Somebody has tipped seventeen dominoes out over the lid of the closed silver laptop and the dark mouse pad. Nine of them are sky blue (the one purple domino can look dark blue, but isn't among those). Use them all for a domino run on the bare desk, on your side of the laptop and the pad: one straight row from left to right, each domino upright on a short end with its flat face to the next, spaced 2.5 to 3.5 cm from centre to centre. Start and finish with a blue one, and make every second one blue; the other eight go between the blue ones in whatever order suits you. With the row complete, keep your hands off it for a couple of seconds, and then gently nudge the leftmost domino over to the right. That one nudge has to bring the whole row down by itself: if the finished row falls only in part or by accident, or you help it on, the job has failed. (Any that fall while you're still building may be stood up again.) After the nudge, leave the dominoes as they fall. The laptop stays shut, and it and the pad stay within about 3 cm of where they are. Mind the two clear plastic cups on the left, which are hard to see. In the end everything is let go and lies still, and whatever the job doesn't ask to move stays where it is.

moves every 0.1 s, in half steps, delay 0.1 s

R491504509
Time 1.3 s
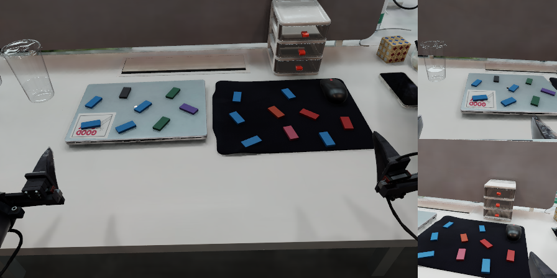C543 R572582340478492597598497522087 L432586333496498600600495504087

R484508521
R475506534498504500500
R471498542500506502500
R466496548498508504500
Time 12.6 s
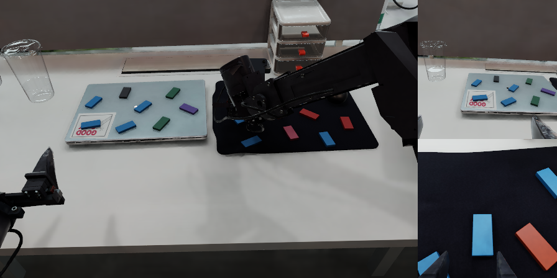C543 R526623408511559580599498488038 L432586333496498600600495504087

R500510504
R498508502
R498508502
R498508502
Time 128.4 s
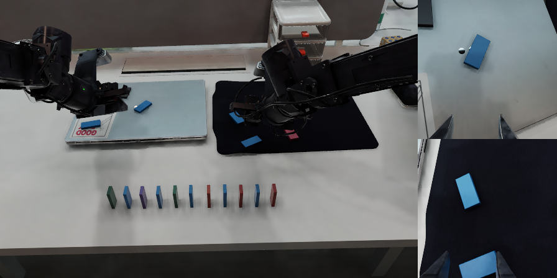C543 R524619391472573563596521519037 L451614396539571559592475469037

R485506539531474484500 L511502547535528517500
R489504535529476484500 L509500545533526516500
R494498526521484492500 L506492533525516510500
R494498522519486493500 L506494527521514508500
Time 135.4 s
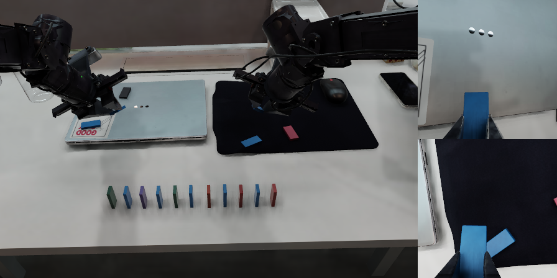C543 R527606383473585545588541475019 L449609386534583545588455517020

R524490452467528516490 L484502445465468483490
R524492452467528516490 L484504443465468481490
R524494450469528516490 L486504443465468481490
R524496450469530516490 L490504443465470481490
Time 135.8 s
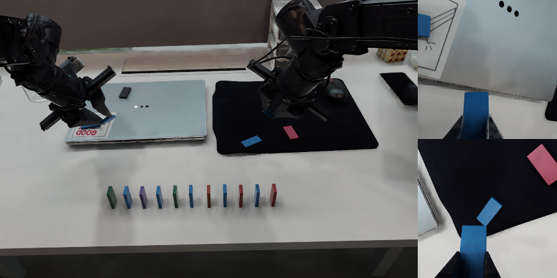C543 R531604376471589536578544456019 L446609378534587537579453539020

R524502448467530516490 L492506443465470481490
R524508448467528516490 L490506441465470481490
R524510446467528514490 L490508441465468481490
R522512447467528514490 L492508441465468481490
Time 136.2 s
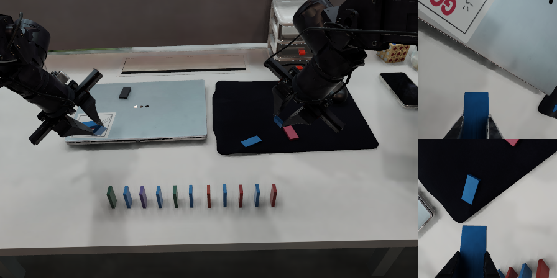C543 R535603368467591526564542435019 L444609370537589527565455561020

R520516447467528516490 L494510441465470481490
R520518447467528516490 L494510441465470481490
R518520447467528516490 L496512442465468481490
R516522449467528516490 L496514442465468481490
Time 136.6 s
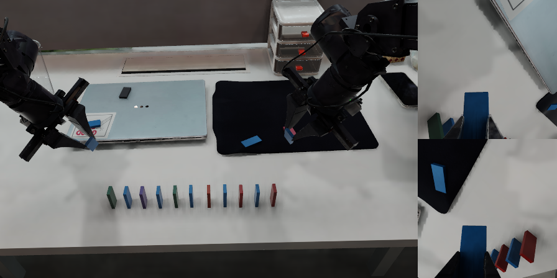C543 R539606358460590514545533417019 L443611360542589517546463581020

R514528451467528516490 L498516442465468481490
R512530453467528516490 L500516444465470481490
R507532458469528516490 L502518444465470481490
R505534462469528516490 L504520446463468481490
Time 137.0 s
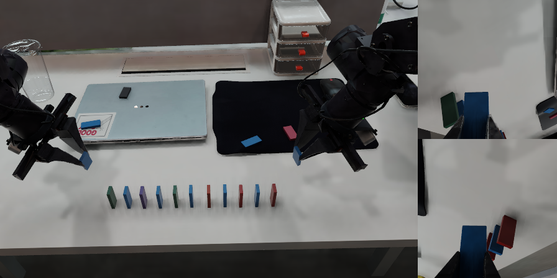C543 R541611350453588506527521406019 L442614352548587509527475593020

R501534466471526516490 L506522450465470481490
R500532470471524514490 L509522457467472482490
R497520482481516509490 L508516469477482486490
R495520486483514507490 L510518475479484488490
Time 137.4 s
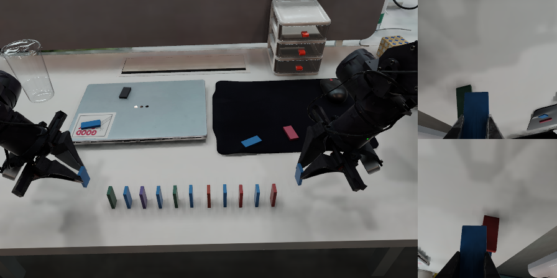C543 R541615346447585502514511402019 L442617347553585505513486598020

R495524486483512507490 L512518477481484489490
R497522486483510507490 L510518479483486491490
R497520488486510505490 L509514483485488491490
R495518490488508505490 L509514485484490493490
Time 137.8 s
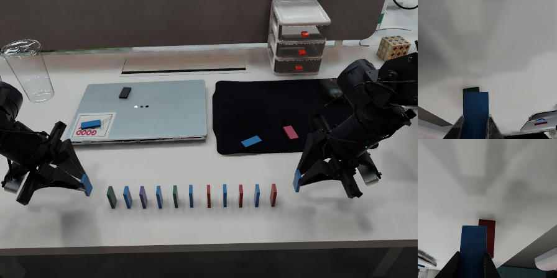C543 R540618345444583500507506400019 L443619345556583503506492599020

R495520490486508503490 L509516485484490493490
R495520490488506503490 L511516487486492493490
R495518490488506503490 L513514487487492491490
R495514490490504503490 L511510487488494493490
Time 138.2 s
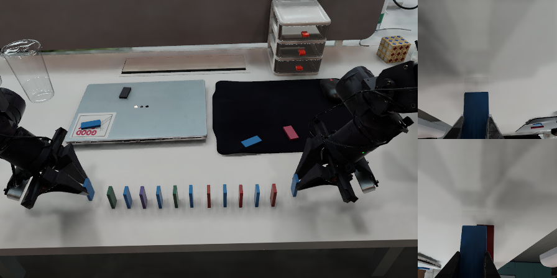C543 R539621345442581500503502400019 L444622345558582502501497600020

R495512492490504501490 L509508487490494495490
R497510490492502499490 L507504488492496495490
R499508490492502499490 L507502488492498495490
R499506490492500499490 L507502488492498495490
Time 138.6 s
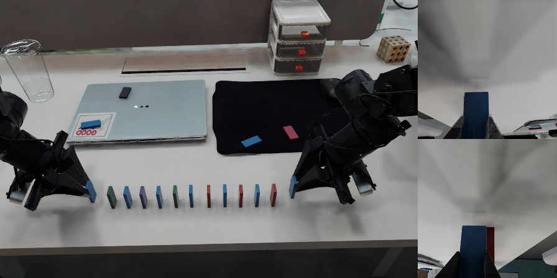C543 R539621345441581500502501400020 L444623344558581502500497600020

R501506490494500500490 L507502488492498495490
R501506490494500500490 L507502488492498495490
R499506490494500500490 L505500488492498495490
R499504492494500500490 L505500488492498495490
R499504492494500500490 L505500488494498498490
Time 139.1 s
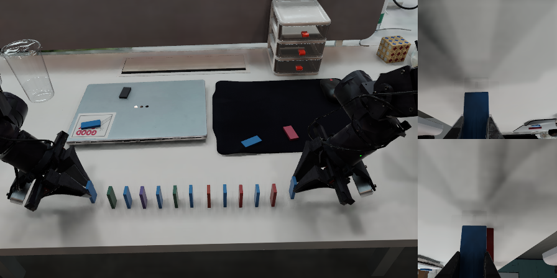C543 R539621345441581500502501400020 L444623344559581502500498600020

R501504490494500500490 L505500490494498498490
R501504490494500500490 L505500492494498498490
R501504490494500500490 L503500492
R499504490494500500490 L503500492
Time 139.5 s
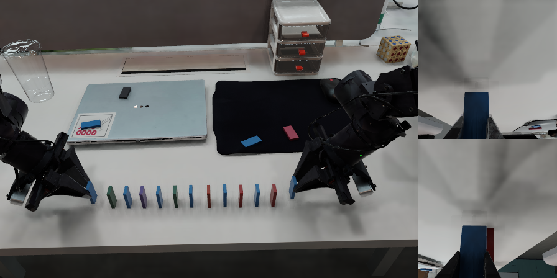C543 R539621345441581499502501400020 L445623344559581501499499600020

R499504492494500500490 L503500492
R501504492494500500490 L505500492
R501504492494500500490 L505500492
R499504492494500500490 L503500492
R499504492 L503500492
R499504492 L503500492
R499504492 L503500492
R499504492 L502500494
R500504494 L502500494
L502502496
hold
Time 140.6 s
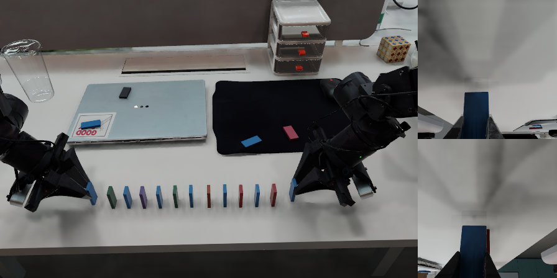C543 R539622344441581498502499400020 L445623343559581500499500600020

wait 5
R498504500 L502504500
R494506500 L506508498
R492508499 L508510501
R492510497 L508510501
R494510498 L504508502
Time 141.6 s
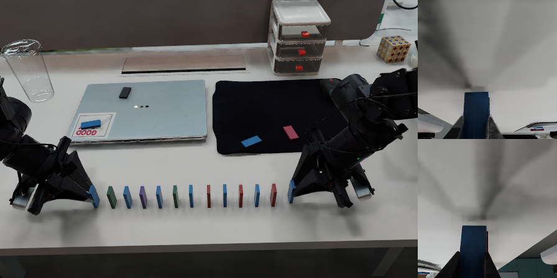C543 R538623343441581497502498400020 L446624343559580500499501600020

R494506500 L502506502
R496504500 L502504502
hold
hold
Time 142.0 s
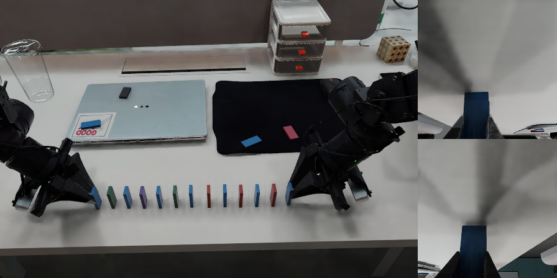C543 R537624343441581497502498400020 L447625343560580500499501600020

hold
hold
hold
hold
R502502502500500500518 L498500500500500500518
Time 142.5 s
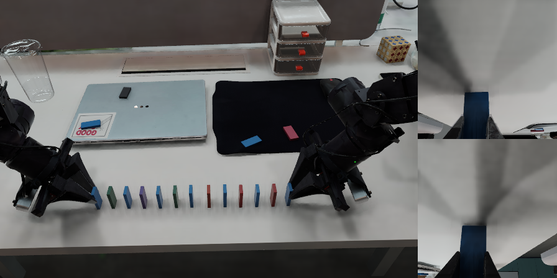C543 R537624343441581497502498400020 L447625343560580500499501600020

R502500500500500500518 L498500500500500500518
R500500500500500500515 L500500500500500500514
hold
hold
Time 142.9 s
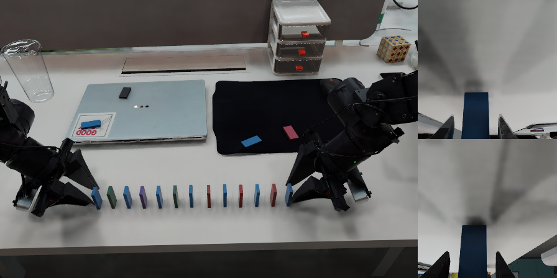C543 R537624343441581497502498400036 L447625343560580500499501600036

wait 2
R504494500 L494492502502502502500
R508490501502498498500 L490484501
R512482503508492495500 L484472505506508506500
R516474505513488491500 L477462508511512511500
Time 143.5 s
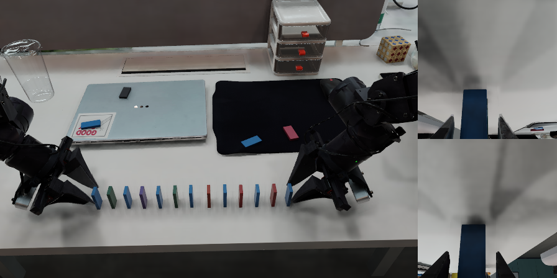C543 R538623343442582497503499400036 L446623343559581500500500600036

R520472505521480486500 L475458516519518517500
R522472506526476480500 L474460522522524522500
R521472508528472478500 L478464532524526524500
R521472510528472478500 L481466539526528524500
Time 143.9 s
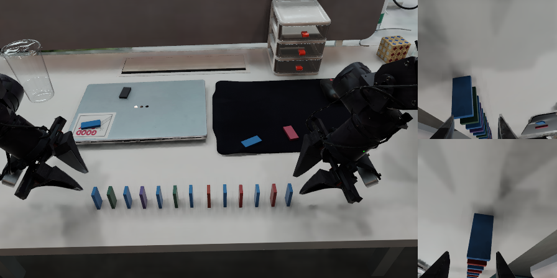C543 R541618345451587503517513402036 L441616348549587504513487598036

R523474514528470478500 L485470545526528526500
R523474518528470476500 L486472549526526526500
R520476522530470476500 L490478553526526526500
R518478523530470478500 L490482555526526526500
